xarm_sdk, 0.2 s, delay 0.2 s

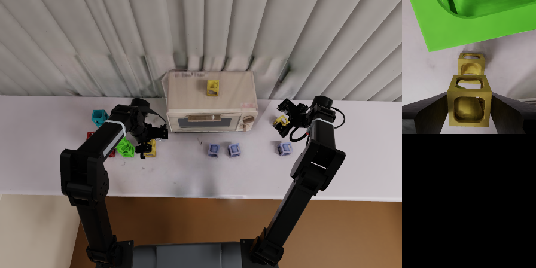R 508 -406 88, 45 36 -81, -67 74 -4, 83. L 398 163 101, -1 -6 -100, 100 7 -1, 44. Camera 56 -47 960, 41 -1 -91, -1 -100 0
right.set_servo_cartesian([507.6, -405.7, 87.5, -177.3, 35.4, -136.6])
right.set_gripper_position(844)
left.set_servo_cartesian([398.4, 163.4, 101.3, -179.2, 3.5, 93.9])
left.set_gripper_position(450)

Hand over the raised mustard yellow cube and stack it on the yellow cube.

right.set_servo_cartesian([517.0, -419.6, 76.1, -179.4, 32.6, -141.3])
right.set_gripper_position(850)
left.set_servo_cartesian([400.6, 173.5, 85.9, -180.0, -0.3, 90.9])
left.set_gripper_position(247)
